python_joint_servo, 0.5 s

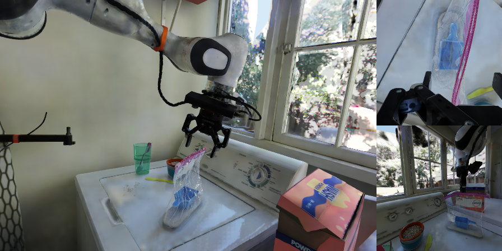R joints 0 23 -6 -84 12 99 -42, 643 -6 228, -14 18 -97, -53 82 22, 78. Camera 260 -487 414, 56 81 -17, 83 -56 8
arm.servo_j([0.008, 0.404, -0.106, -1.468, 0.216, 1.724, -0.730])
arm.gripper.move(0.078)

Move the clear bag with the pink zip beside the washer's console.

arm.servo_j([0.017, 0.375, -0.100, -1.567, 0.210, 1.822, -0.729])
arm.gripper.move(0.018)
